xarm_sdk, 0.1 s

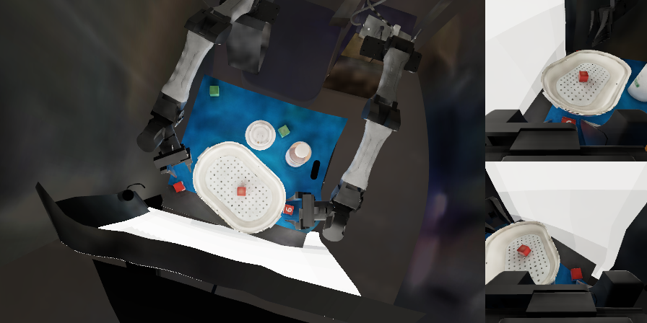R 607 -257 74, 65 55 -52, 64 -77 -1, 45. L 608 97 26, 30 -84 -44, -94 -34 0, 60. Camera 660 -36 1505, -10 -4 -99, -34 94 0
right.set_servo_cartesian([607.4, -256.5, 74.2, -178.9, -58.6, 38.7])
right.set_gripper_position(513)
left.set_servo_cartesian([608.1, 97.2, 26.0, 179.4, -63.6, -69.8])
left.set_gripper_position(690)

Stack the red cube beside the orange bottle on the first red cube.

right.set_servo_cartesian([612.2, -254.1, 63.6, -177.6, -59.0, 39.2])
right.set_gripper_position(531)
left.set_servo_cartesian([607.4, 98.0, 21.1, 177.9, -63.8, -68.6])
left.set_gripper_position(691)
